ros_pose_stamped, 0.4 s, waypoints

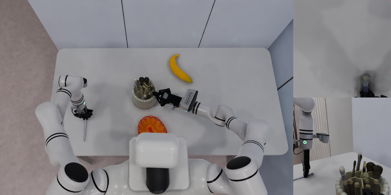R 410 -22 126, 46 85 -26, 88 -48 -1, 0. L 336 327 10, -16 3 -99, 1 -100 -3, 7. Camera -35 30 1269, 35 -1 -94, -3 -100 0
right_pose: {position: {x: 0.4101, y: -0.0224, z: 0.1264}, orientation: {x: -0.683, y: -0.404, z: -0.522, w: 0.313}}
right_gripper: {position: 0.0000}
left_pose: {position: {x: 0.3359, y: 0.3266, z: 0.0098}, orientation: {x: -0.997, y: -0.006, z: 0.082, w: 0.013}}
left_gripper: {position: 0.0070}

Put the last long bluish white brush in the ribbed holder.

right_pose: {position: {x: 0.4105, y: -0.0226, z: 0.1264}, orientation: {x: -0.683, y: -0.403, z: -0.522, w: 0.314}}
left_pose: {position: {x: 0.3378, y: 0.3308, z: 0.0117}, orientation: {x: -0.996, y: -0.007, z: 0.082, w: 0.016}}
left_gripper: {position: 0.0000}
